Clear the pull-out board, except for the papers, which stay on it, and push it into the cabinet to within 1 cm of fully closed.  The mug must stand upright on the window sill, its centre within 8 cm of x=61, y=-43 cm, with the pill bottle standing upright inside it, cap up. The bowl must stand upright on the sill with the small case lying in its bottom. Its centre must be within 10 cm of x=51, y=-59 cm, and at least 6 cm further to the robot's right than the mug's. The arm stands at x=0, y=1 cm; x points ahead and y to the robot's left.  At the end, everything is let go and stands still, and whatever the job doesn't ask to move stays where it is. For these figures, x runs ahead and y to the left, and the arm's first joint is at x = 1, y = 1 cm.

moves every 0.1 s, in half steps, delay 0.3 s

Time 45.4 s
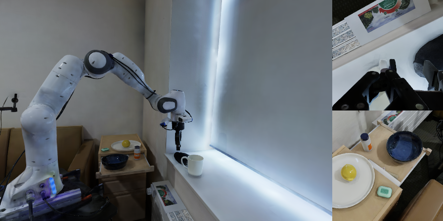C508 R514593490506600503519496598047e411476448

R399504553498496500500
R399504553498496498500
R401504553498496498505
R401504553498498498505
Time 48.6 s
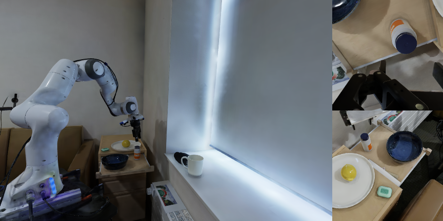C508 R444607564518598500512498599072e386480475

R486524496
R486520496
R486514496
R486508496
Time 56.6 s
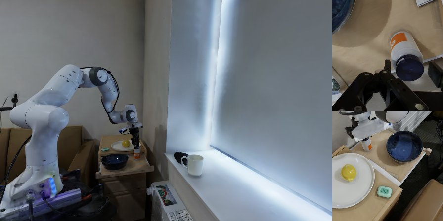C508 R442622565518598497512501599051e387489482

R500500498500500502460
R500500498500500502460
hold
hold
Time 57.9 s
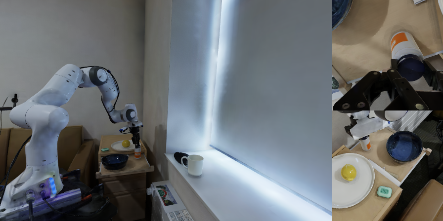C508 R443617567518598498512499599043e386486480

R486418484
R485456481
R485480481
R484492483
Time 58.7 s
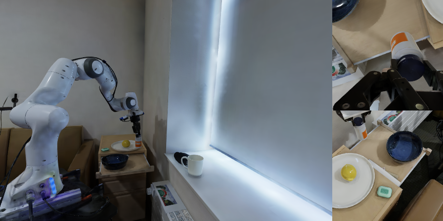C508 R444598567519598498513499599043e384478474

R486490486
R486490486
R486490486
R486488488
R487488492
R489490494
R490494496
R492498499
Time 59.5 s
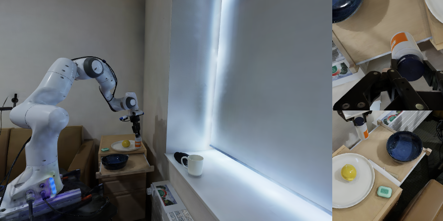C508 R443598566518598497512501599043e384478473

R492498499
R492498501
R492498501
R492498501
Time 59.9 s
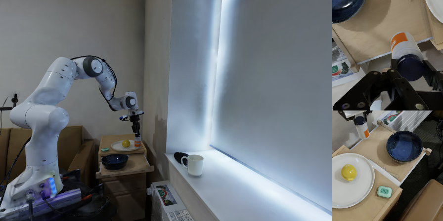C508 R443597565518598497512501599043e384477473

R492498501
R494498501
R494498501
R496498499
R496498499
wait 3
R508494485
R521490471502498500490
R538484447502496500490
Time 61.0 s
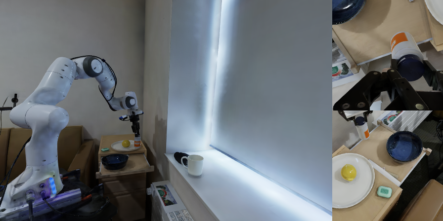C508 R442597565517598497512501599043e384477472

R555478432502494498490
R565476423502494498490
R567474421505494497490
R566476425507492497490
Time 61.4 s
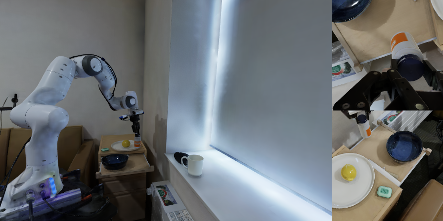C508 R445596560517599496510502599043e384475469

R566476427507492497490
R566476429507492497490
R567476431507492497490
R567478433507492497490
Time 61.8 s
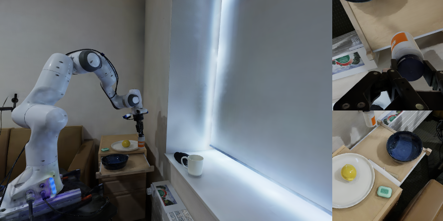C508 R454592548516599496507503600043e386470463

R571478434507492497490
R573478436507492497490
R575478437507492497490
R576476439507492495490
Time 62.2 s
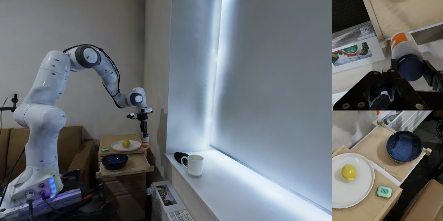C508 R463588536516599497503502600043e387467457

R578476439505492495490
R578478441505492495490
R580478443505492495490
R582478444505492495490
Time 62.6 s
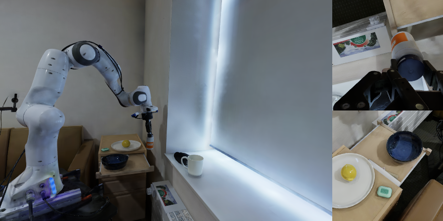C508 R473585526516599498500502600043e389465452

R582478444505492495490
R585478444505492495490
R589478447505492495490
R593476448505492495490
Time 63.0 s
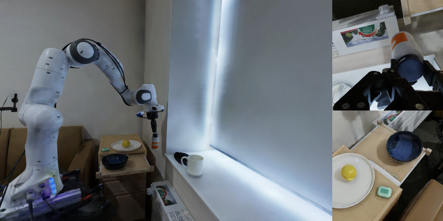C508 R482582516516599499496502600043e391464448

R597476450505492495490
R599476450503492494490
R599478450503492496490
R601480451501492496490
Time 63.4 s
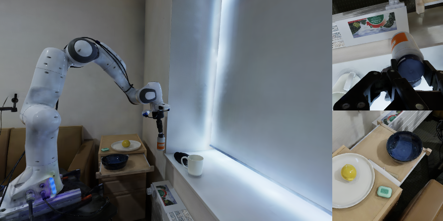C508 R492579506516599501492500600043e393464445

R601484449500494498490
R603488449498494498490
R605490449498494498490
R607490450498492498490
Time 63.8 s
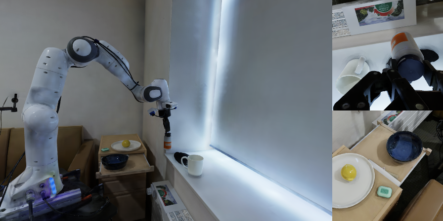C508 R503574498517598504488498599043e396464443

R607490450498492498490
R607488448498492498490
R608488446498494498490
R605490447498494498490
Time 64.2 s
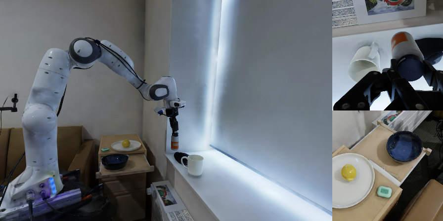C508 R514571489517598505484498599043e401466442

R605492449498494498490
R598494452498494498490
R587498463
R575508471498496498490
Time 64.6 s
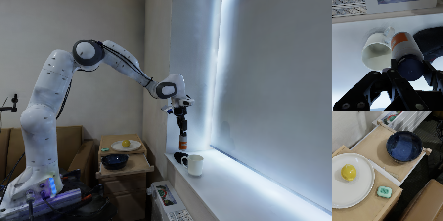C508 R526568480517598506481498598043e406469441

R566516478
R560522481498496500490
R553522484
R546524489
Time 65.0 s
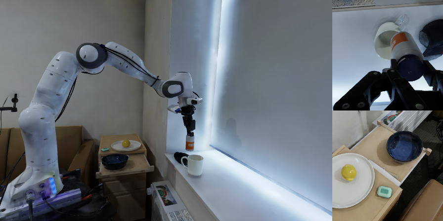C508 R533567475518598506478498598043e410472440

R539526494
R535528497
R533528497
R533528497
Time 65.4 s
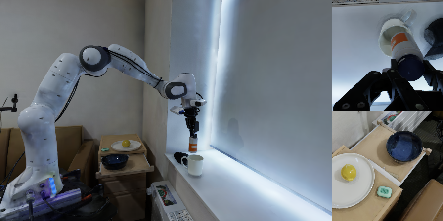C508 R537569473517598506477498597043e413474440

R533524495
R533520497
R533514497
R533510499
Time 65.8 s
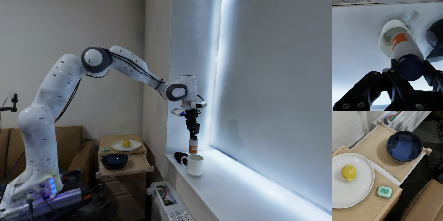C508 R537572473516599505477498597043e414475441

R533510499
R529510498
R522510499
R514506500
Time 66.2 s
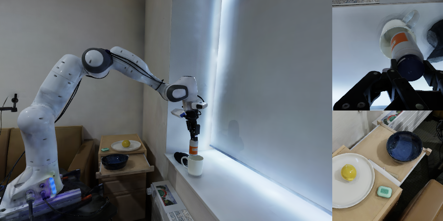C508 R538572473516599505477498597043e416476441

R508502501
R506498503
R504498501
R504498501
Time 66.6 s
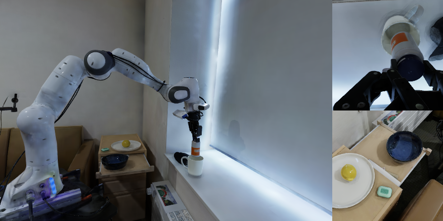C508 R540574472516599505477498597043e417478441

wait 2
R502520500
R502538500
R502564500
R500584498
R498592498
R496586497
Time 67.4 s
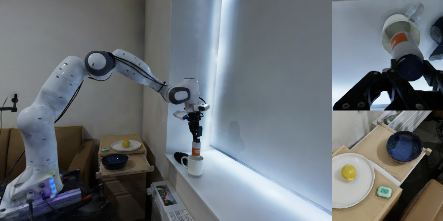C508 R541577473517598505477499597043e419480441

R494568497
R494552499
R494540499
R494532499
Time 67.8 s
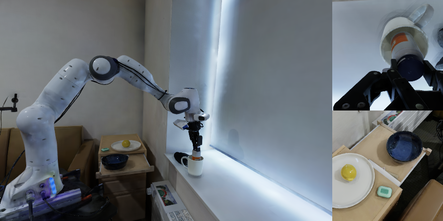C508 R541591472517598505477499597043e422484443

R492528499
R492518499
R492516499
R492516499
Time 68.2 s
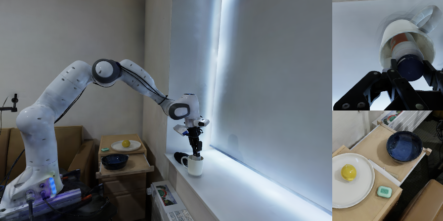C508 R542596472517598505477499597043e424487443

R492518499
R492520499
R492518497
R492512497
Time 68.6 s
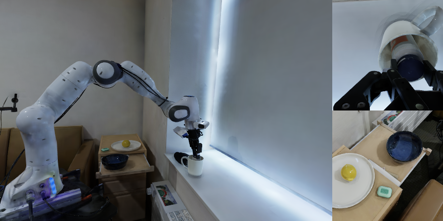C508 R542599472517598505477499597043e425488444

R492508499
R492506499
R492506499
R492506499
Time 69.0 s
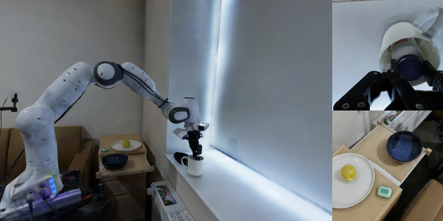C508 R542600472517598505477499597043e425488444

R492506499
R490506498
R490506498
R490506498
R490506498
R490506498
R490506498
